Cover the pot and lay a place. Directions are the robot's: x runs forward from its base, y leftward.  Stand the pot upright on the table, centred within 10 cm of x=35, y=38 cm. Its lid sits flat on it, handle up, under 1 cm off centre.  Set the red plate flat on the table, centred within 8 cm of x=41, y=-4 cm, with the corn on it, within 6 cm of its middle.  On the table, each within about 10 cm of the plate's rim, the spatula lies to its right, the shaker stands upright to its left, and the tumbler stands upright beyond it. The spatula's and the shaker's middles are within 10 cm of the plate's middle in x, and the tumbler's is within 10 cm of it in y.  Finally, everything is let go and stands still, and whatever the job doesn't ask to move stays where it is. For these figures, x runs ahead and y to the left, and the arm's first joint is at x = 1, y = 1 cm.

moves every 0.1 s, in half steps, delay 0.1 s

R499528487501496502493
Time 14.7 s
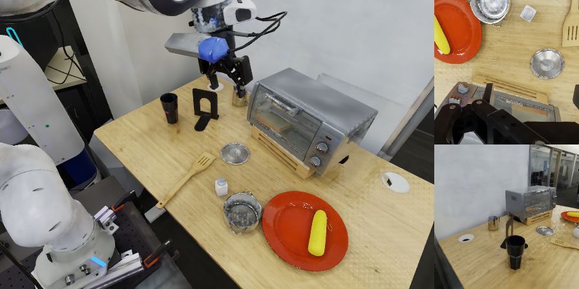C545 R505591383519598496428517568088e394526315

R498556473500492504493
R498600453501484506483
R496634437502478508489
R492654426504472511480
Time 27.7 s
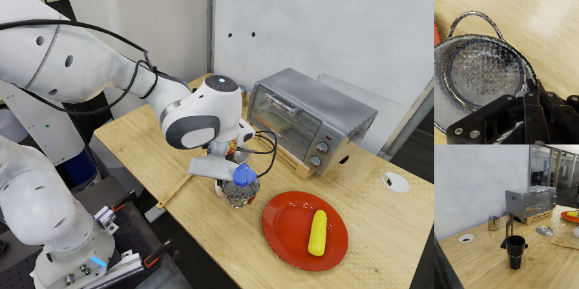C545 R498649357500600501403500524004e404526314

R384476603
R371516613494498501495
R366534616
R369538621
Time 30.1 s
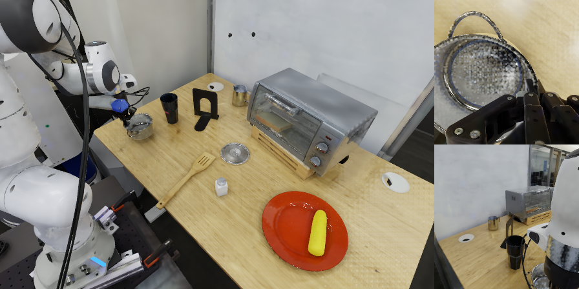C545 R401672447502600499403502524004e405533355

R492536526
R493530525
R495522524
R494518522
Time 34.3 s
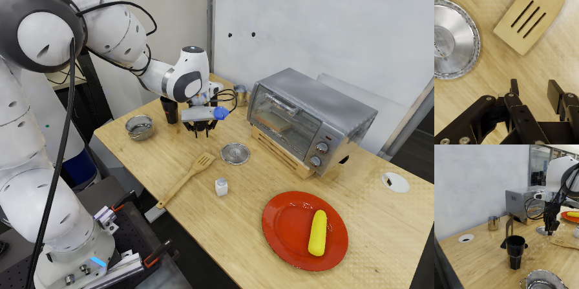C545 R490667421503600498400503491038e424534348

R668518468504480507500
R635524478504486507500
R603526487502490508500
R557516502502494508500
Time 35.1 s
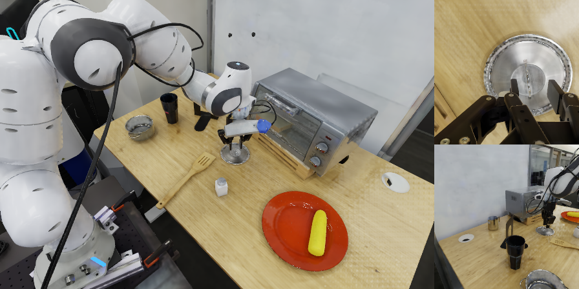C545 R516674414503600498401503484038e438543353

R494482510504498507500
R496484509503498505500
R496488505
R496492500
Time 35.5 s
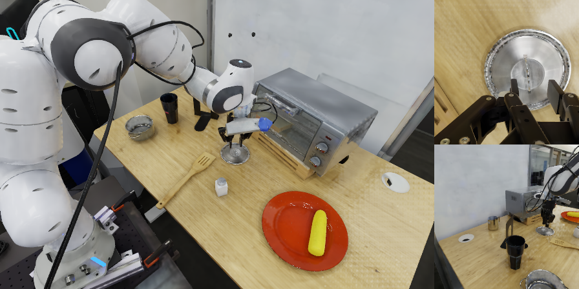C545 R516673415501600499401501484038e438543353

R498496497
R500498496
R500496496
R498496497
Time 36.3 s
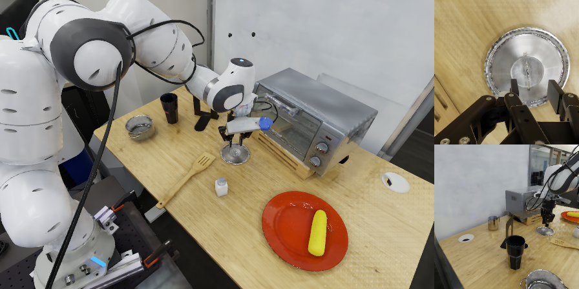C545 R516672415500600499401500483038e438542353

R498500497
R498500497
R498500497
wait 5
R503520498500476500500
R505538497500452500500
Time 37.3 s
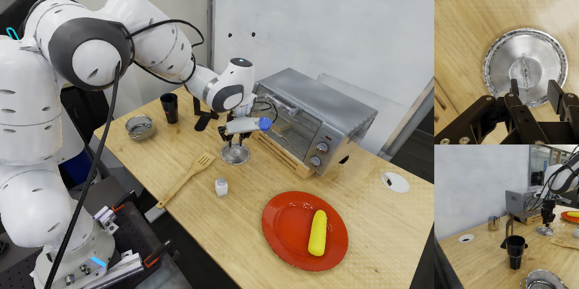C545 R515672415500600499402500481038e439542352

R508548498502458499500
R512556500501472497500
R515552505501486497500
R515548510500492496500
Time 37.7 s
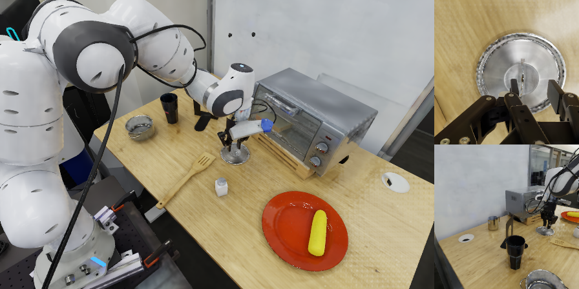C545 R514676413498600499406498466038e440543352

R516534512501494495500
R519524512501496495500
R518518511501496495500
R518516511501498495500
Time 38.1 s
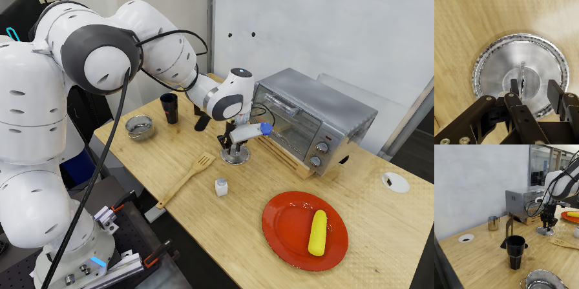C545 R514679413498600499407498464038e441544353

R518516511501498495462
R518516511501498495462
R514514508500498496465
R513512506501498497475
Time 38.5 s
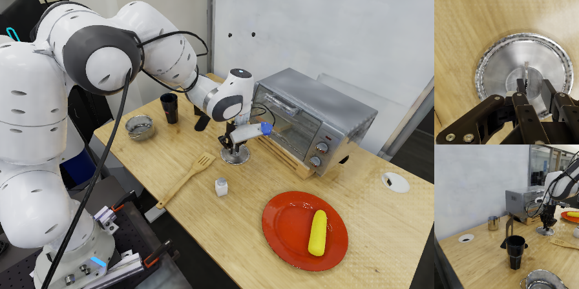C545 R515680414500600500407500463014e442545353

R510506506499500498486
R507502505
R504502502
hold
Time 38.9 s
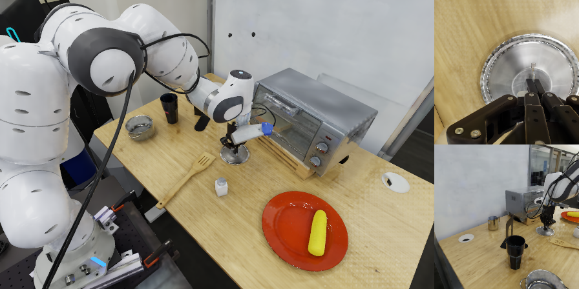C545 R516681414501600500407501462003e443546354

hold
hold
hold
hold
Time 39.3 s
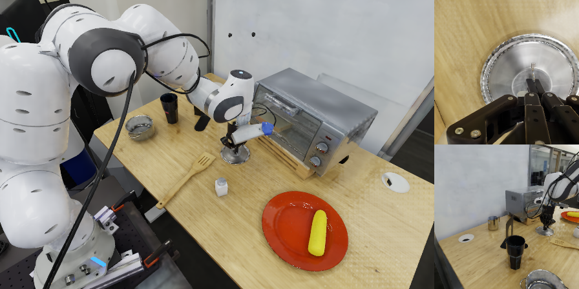C545 R517681415501600500407501463003e443546354

hold
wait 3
R496468500
R491436501
R460394511500508500496
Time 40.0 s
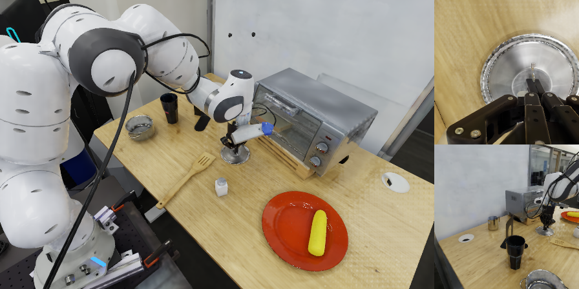C545 R517680415500600499407500463003e441545353

R429356520500514500496
R381358529500520500496
R342374533500524500496
R314414530500528500496
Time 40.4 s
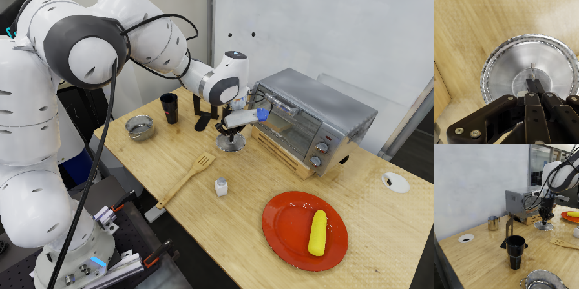C545 R506664422500600499404500472003e433539351

R304446527500530500496
R303468523502534499496
R310478522502536499496
R318480524502536496496
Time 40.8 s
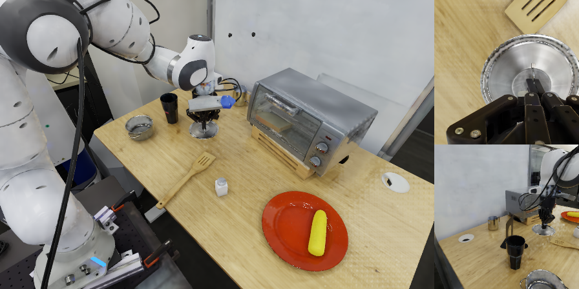C545 R477660430499600498401498488003e421533348

R322480528504536495496
R326480530506534494496
R329482531506534494496
R332486532506532494496
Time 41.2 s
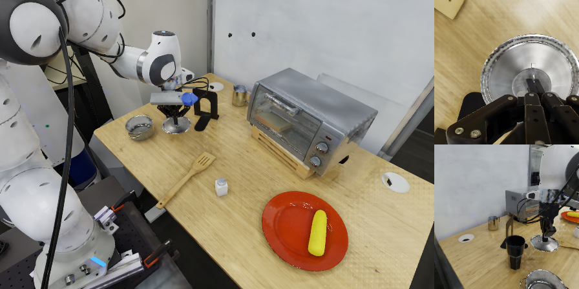C545 R453660437499600497400499503003e413531347

R334490533504532495496
R347498530504526495496
R360506529505522497496
R395516521507516496496
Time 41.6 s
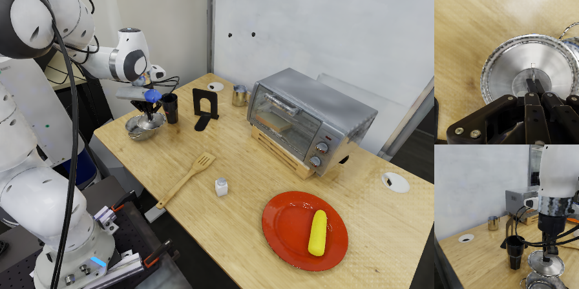C545 R423660445499600497402500519003e408530348

R427526517505510497496
R463528507503506498496
R483528503
R497518502
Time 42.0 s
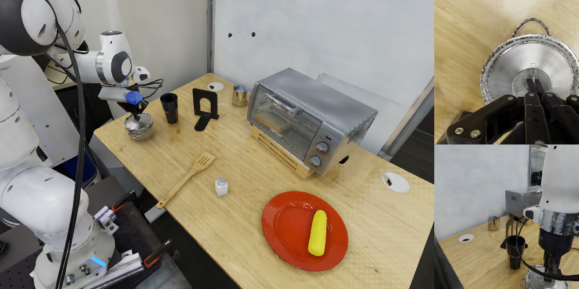C545 R414664447500600497403500523003e407531350

R501506502
hold
R503492501505500497496
R503492501505500497496
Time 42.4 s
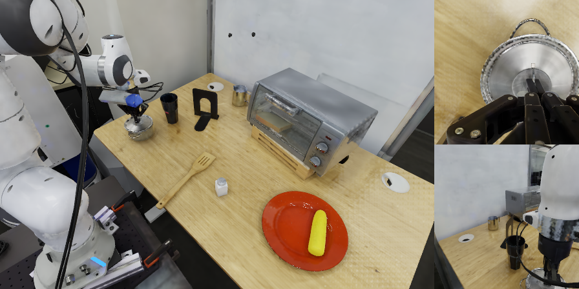C545 R413666447499600497403500524003e408532352

R503492501
R501492497
R501494495
R500494493
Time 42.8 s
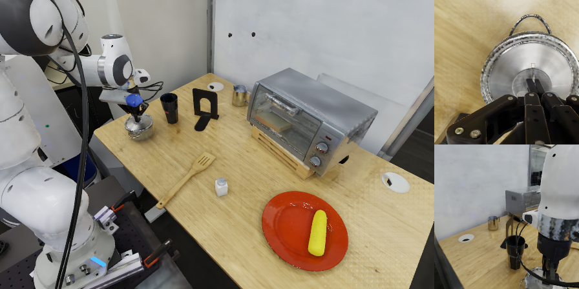C545 R413666448500600499403500524003e407532352

R501494490
R502494492
R501496495
R502498496
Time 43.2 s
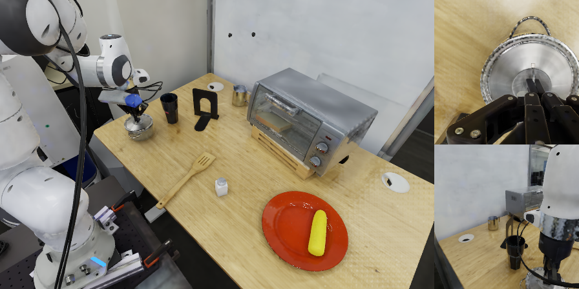C545 R413665447501600499403501524003e407531351

hold
hold
hold
hold
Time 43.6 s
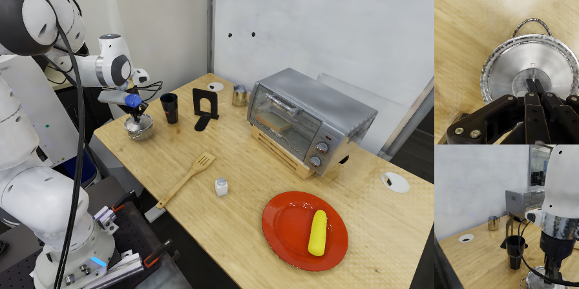C545 R414665447501600499403501524003e407531350

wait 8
R500506504
R499512505
R500516507
R502520508
R501518506
R501514506
R501508506
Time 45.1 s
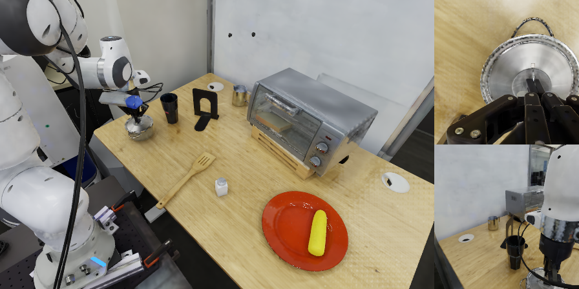C545 R414667447500600499403501523003e407532351

R501506506
R501504506
R501504506
R501502506500500500532
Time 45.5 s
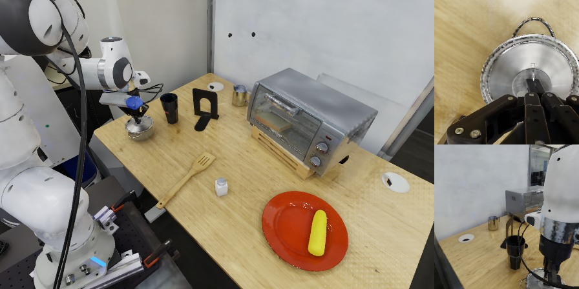C545 R414667447501600499403501524003e407532352

R500502504500500500532
R500502504501500502531
R499502503500500500521
R498500501500500500511
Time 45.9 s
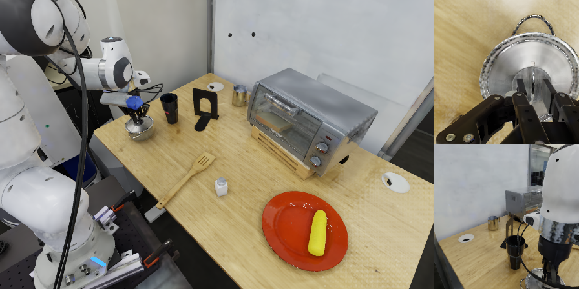C545 R414668448501600500403501524034e408532352

hold
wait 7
R501482497
R501466497
R503432501
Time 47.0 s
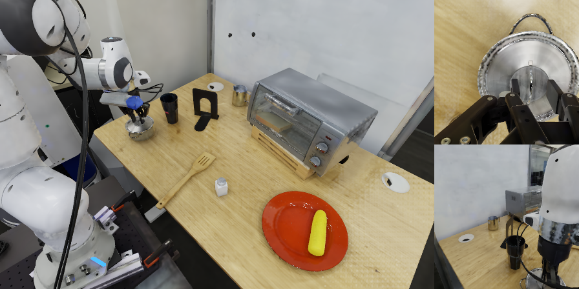C545 R414667448501600500403501524036e407532352

R504400500
R520372519497500499500
R533356534496498498500
R557384567496496498500
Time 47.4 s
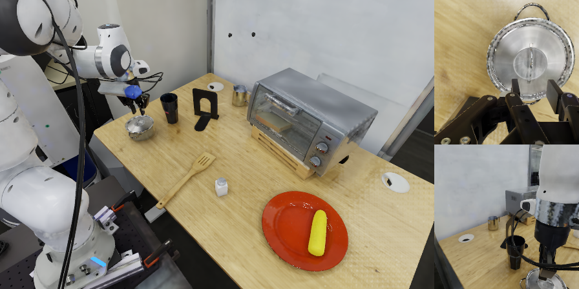C545 R417653453504600501403504525036e406531349

R578418591494496497500
R594464608492496498500
R602500621492496498500
R583530605492496502500
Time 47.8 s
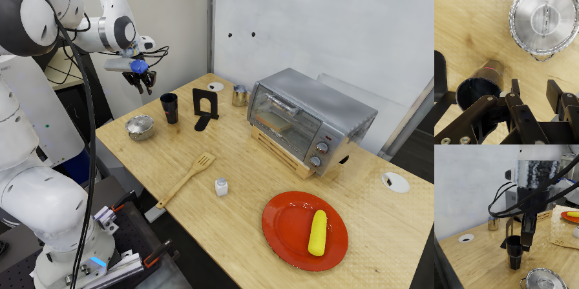C545 R427641464508600501404507525036e408532351

R562544584491496505500
R533536550491496505500
R516518528493494504500
R506500510495494503500
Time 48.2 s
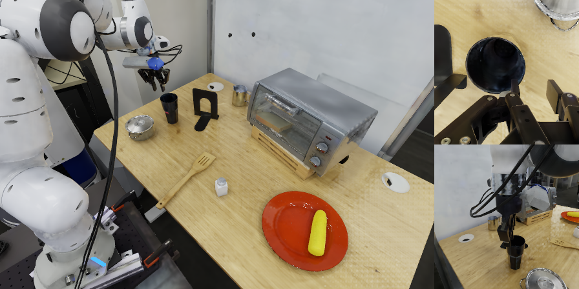C545 R436647476508600500404507526036e415539364

R503492501497494502500
R500490496497494502500
R499492494497494502500
R499494494497496502500
